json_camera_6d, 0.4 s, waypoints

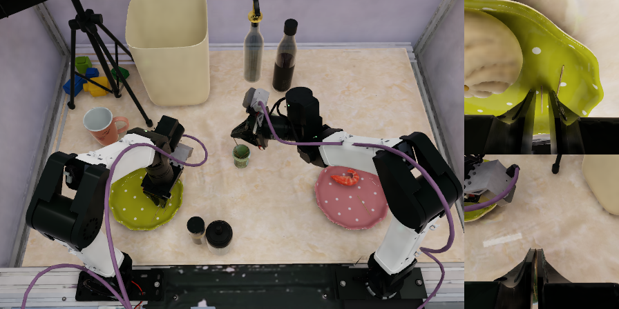R 7 -55 951, -93 -10 34, 25 -86 44, 1. L -184 121 997, 2 46 89, 92 35 -20, 11. Camera 953, -1 -48 -88
{"right": {"position": [0.007, -0.055, 0.951], "rotation": [-0.252, -0.500, -0.829, 0.250, -0.861, 0.443], "gripper": 0.001}, "left": {"position": [-0.184, 0.121, 0.997], "rotation": [0.403, -0.817, 0.413, 0.915, 0.350, -0.201], "gripper": 0.011}}

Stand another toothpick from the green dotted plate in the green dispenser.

{"right": {"position": [0.014, -0.026, 0.996], "rotation": [-0.279, -0.531, -0.800, 0.250, -0.845, 0.473], "gripper": 0.000}, "left": {"position": [-0.183, 0.119, 1.001], "rotation": [0.410, -0.820, 0.398, 0.912, 0.358, -0.201], "gripper": 0.010}}
